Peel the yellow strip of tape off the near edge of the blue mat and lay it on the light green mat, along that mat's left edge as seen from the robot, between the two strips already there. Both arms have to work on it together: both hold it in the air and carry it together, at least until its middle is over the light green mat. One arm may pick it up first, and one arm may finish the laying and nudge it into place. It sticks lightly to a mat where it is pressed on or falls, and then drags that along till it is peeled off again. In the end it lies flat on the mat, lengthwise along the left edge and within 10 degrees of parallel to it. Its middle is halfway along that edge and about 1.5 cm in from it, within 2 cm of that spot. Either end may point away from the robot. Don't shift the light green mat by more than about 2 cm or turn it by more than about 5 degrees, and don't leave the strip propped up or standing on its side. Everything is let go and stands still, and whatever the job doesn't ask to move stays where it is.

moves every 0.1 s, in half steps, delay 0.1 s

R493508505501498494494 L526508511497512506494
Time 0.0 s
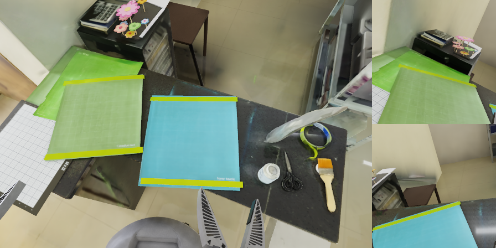C564 R519619269505534594594530484119e474579115 L387619277508534594595468504119e391577113

R484514509502496488494 L555516524494522511494
R484516509502496488500e552496473 L558512529496524511500e418554538
R484516507502496488494e562500471 L557508531496526511494e412558549
R474518510500494488493 L566516530494530513494
R480516509500496490500 L558510527496524511500
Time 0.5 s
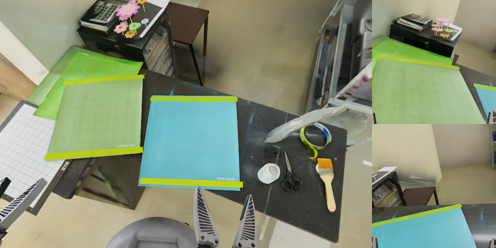C564 R516622271506532594596522486110e481579112 L397623281519540590596475491110e379586119

R484514509502496488494e532506492 L556506528498524512494
R482516511503496484494e536508492 L564512530496528513494
R482514509502496488500 L550510525496524511500
R482512511504496489494 L554510526496526511494
R479516513505494485494 L562516527494532513494
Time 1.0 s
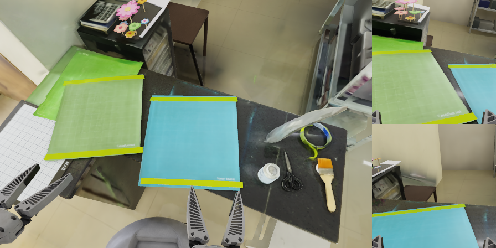C564 R511627273507531595599511489098e487580110 L412627288534548581594485469099e364602140

R484512509502496490500 L545508522496524511500e446528598
R484512509502496490494 L542508524496524511494e444516606
R482518511503496484494 L551518523493530515494
R477520512503494482490 L554520526493534519490
R477520512503494482494 L552516526494536519494
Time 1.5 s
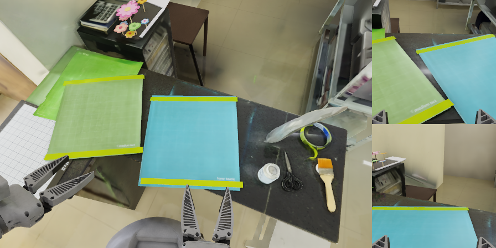C564 R507632275507528596600499493086e490583111 L427632292548557567584491447086e351607168

R477520512503494482491 L536518525494536521490
R477520512503494482494 L531518522494534521494e428422641
R477520512505494483491 L523518518496534524491
R477520512505496483494 L521514518496534522495
R478522510505496485492 L522514512496532524492
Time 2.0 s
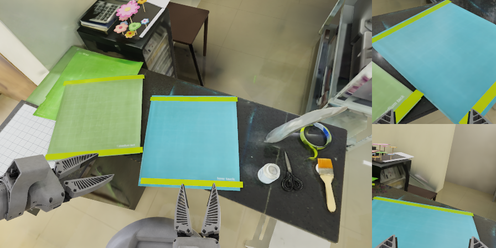C564 R502638277506525597599484498070e493587113 L440639292556570544564497423070e336593201

R476524510506496487500 L520514514495528526495
R476526510507496485493 L517510517497528526493
R474526510507498485500 L516504525499528526500
R474526508506498487493 L518502522499528526493e531398619
R475526506506498487500 L520496526500528524495
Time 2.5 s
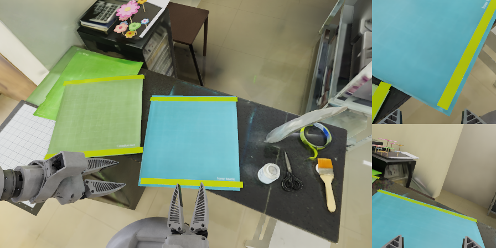C564 R496645278507520598596471499058e493591116 L448649288549584522539501408059e338574231

R477526504507496485493 L523492531500530522492
R475526504507496485495 L526496525500530522495
R475524506507496485493 L525496521500530522493
R477522506506498487500 L526500515498530524500e586404576
R479520504504498487493 L525500517496532524493e595396570
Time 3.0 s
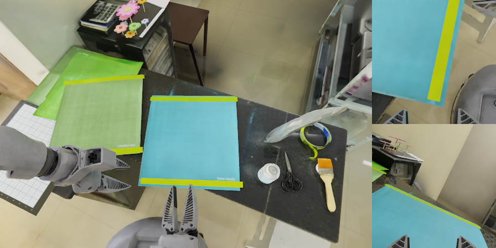C564 R491652279507514599591459499046e494596121 L452655287533594505513501401046e353556254

R479520504504498487495 L526492527498532522495
R472526507507496481490 L528502523503520519489
R468528508510496477493 L530514514503508515492
R470526509509496481500 L522526502502504513500e572484519
R476520508506496487500 L514522501500502510500e559478513
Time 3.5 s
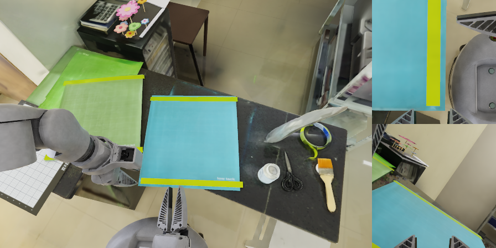C564 R485658279507508599584446499032e493601126 L457659288517598498496499400031e373542265

R481514507506496487492 L515510509503502509492
R483510505506498487492 L511512506503502509492
R485508505504498489500 L506514501501500508495
R487508506504498491500 L504510503501500506500e538478503
R489508504504498491500 L502510502501500506500e536472502
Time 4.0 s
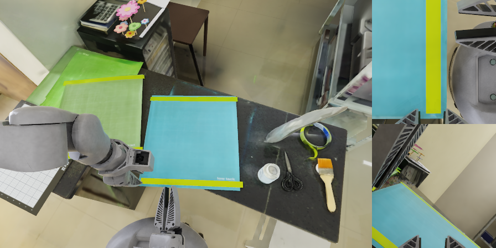C564 R481663280505503600577436498024e493605131 L458664288508600498495498400023e385540267

R489508504503498492500 L510502512503502505500
R489506504503498492500 L509504508
R489506504503498492500 L506508501501500504500
R493504503 L502506500e525482498
L498504498e516482499
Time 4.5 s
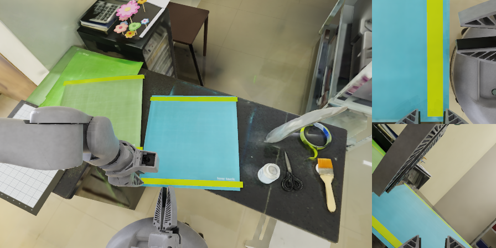C564 R479665280504500600573432497024e493607134 L460666289505600499495499400023e391537267

L506492509
L503496507
L504498503
hold
hold
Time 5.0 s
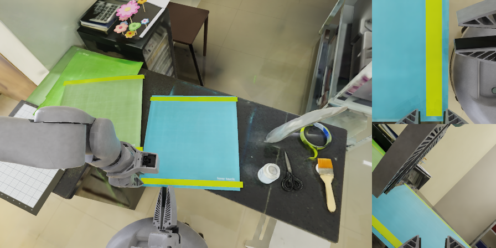C564 R478665280504500600573431497024e493607134 L459666289504600499495499400023e394535267

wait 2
L504502499
L508504499
L511506498e527486497
L513508496500502502500e531482495
L515500507
L514502501
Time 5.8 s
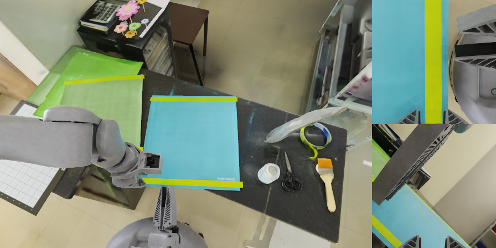C564 R478665280504500600573431497024e493608134 L462667288503600499495499400023e398533266

L509506497
L509508497e532486494
L509510496500500502500e536482492
L517500507504500503500
L511502504
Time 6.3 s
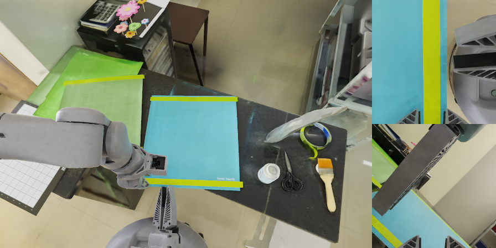C564 R478665280504500600573431497024e493608134 L464669288502600499494499400023e403531266

L506508499
L505512497e526494492
L503514494e528492493
L511506504
L508508503
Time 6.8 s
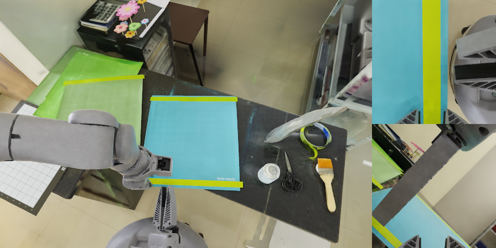C564 R478665280504500600573431497024e493608134 L466671288501600499495499400023e409530264

L504512499
L503514496
L501512496e517500495
L498510498e517496495
L503500505
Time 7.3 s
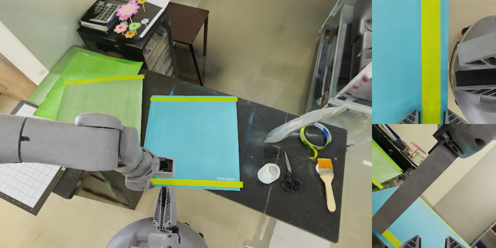C564 R478665280504500600573431497024e493608134 L467673287501600499495499400023e411531264

L501500504
L498504500
L498504500
L498504500
L498506498
L498506498e511498496
L498506498e513496496
L500500500
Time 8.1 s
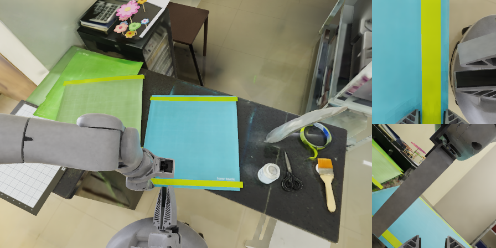C564 R478665280504500600573431497024e493608134 L467674287501600499495499400023e413530263

hold
hold
hold
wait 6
L500500500500500500495
L500500500500500500495
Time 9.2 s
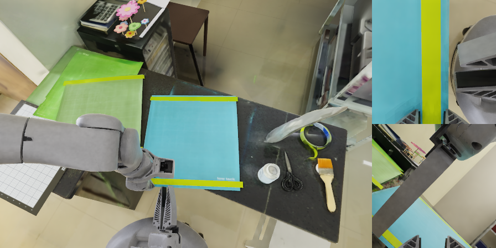C564 R478665280504500600573431497024e493608134 L467674287501600500494500400023e413529263

L500500500500500500495
L502500502500500500495
L502500502500500500495
L500500502500500500495
L500500502500500500495
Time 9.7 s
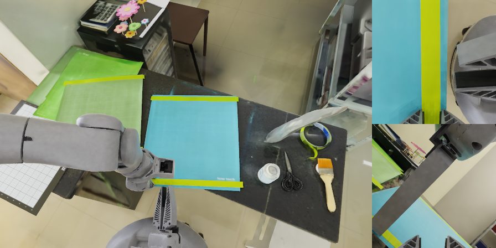C564 R478665280504500600573431497024e493608134 L467674287501600499495500400015e413529263

L500500500500500500495
L500500500500500500495
L504482501499500504509
L506466501501500506500
L512456502501500506500
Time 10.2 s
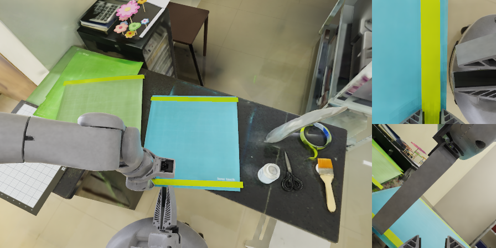C564 R478665280504500600573431497024e493608134 L467672287500600499495499400015e414528262

L514456499501500506500
L521460498501500506500
L527464497501500506500
L519478497
L508490499
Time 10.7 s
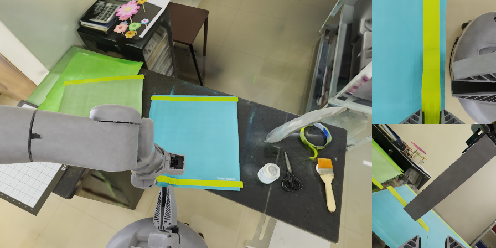C564 R478665280504500600573431497024e493608134 L472663287495600500494500400015e421524259

hold
hold
hold
hold
hold
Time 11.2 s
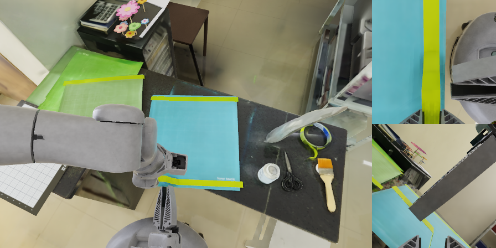C564 R478665280504500600573431497024e493608134 L472663287495600500494500400015e422523258

hold
hold
hold
R499500514
R500500524
R499500528500502498500
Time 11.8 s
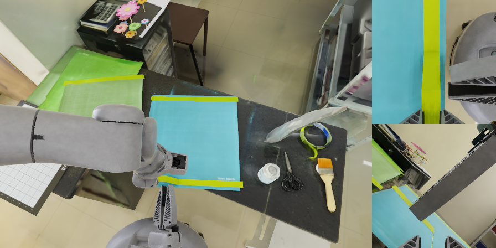C564 R478665282503499600572431497024e493608135 L472662287494600500494500400015e422523258

R500500520
R499498516
R499500514
R499500514
R502502513
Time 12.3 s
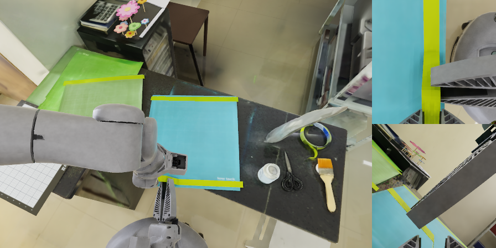C564 R478665286504499600572430496024e492610138 L472662287494600500494500400015e422523258

R502502513
R504502513
R504502511
R505502507500500502495
R506502503500500502495
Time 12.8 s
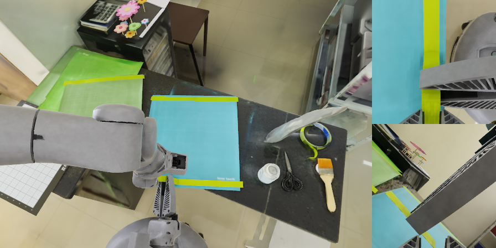C564 R478665289504499600572430497023e492611139 L472662287494600500494500400015e422523258

R504500501500500500494
R504500501500502500494
R504502501500502500494
R504502501500500500495
R502500500500500500495
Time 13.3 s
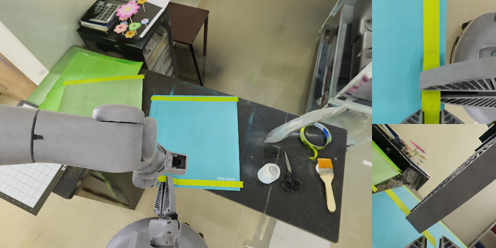C564 R478665289504499600572431496013e492611140 L472662287494600500494500400015e422523258

R500498500500500500495
R500498500500500502495
hold
hold
hold
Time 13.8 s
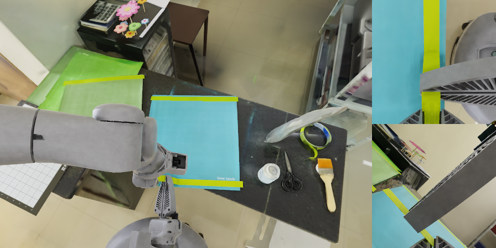C564 R478665289504499600572431496002e492611140 L472662287494600500495500400015e422523258

hold
R500500500500500500507
hold
hold
hold
L500500500500500500515
L500500500500500500515
L500500500500500500511
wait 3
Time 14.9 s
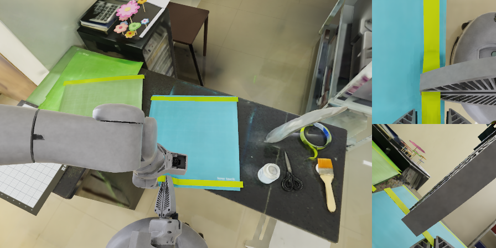C564 R478665289504499600572431497002e492611140 L472662287494600500495500400029e422523258

hold
R513492498499500506500 L498494500500500500506
R525482498500500512500 L496490499500500500506
R525466494500500510500 L488474498494488491508
R518454493501498506500 L480462496487478481506
R520444491499500506500 L471450503486472475507
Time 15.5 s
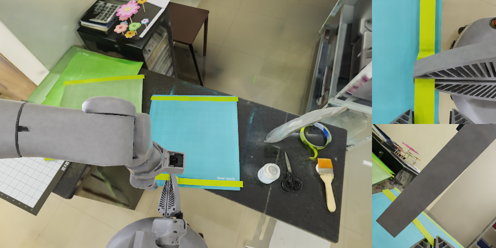C564 R482659289504499600576436496002e494609136 L471659286499600497499497400036e417521259

R524440490 L471444503485472473500e385462516
R526448490497500504500 L475450504484472475500e393472509
R524458492 L482456507487470473500
R523462494 L486462501485470473500
R527460495 L486466501485470473500
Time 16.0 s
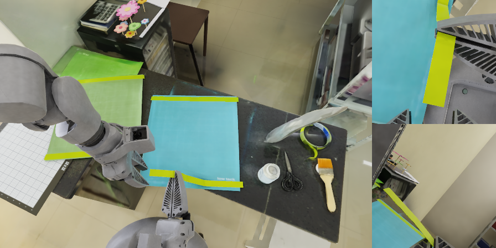C564 R487646288504499600578438496002e496604129 L467648286520597487518483403041e393515263

R529460495500500502500 L490466498485472473500
R528460493 L490466498483472472500
R525462494498500498500 L492466499483470472500
R523462494499500496500 L494466497482470474500
R525462494497500493500 L494468499484472475500
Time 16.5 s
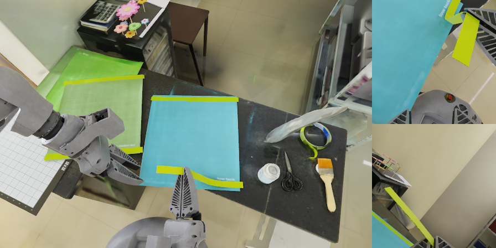C564 R494635288504499600578438496002e498600124 L465639285546587482535464414041e369518260

R525464494497500491500 L496470499485472473500
R525464494497500491500 L496470499485470473500
R521464494498500489500 L496470499485470473500
R519464495498498489500 L496472499484472475500
R517468497498496489500 L496474497482472474500
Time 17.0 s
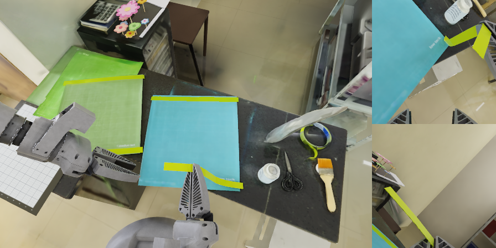C564 R501624287504499600573432497002e501596120 L464630285570570486544442431041e350524252

R515468497498496487500 L498474498482470474500e437544454
R515466497499494486500 L498474498483470472500e440546451
R513466496499494484500 L497480495482470474500
R509470496499492486500 L501476496482472474500
R506476499499492486500 L502476498484472475500
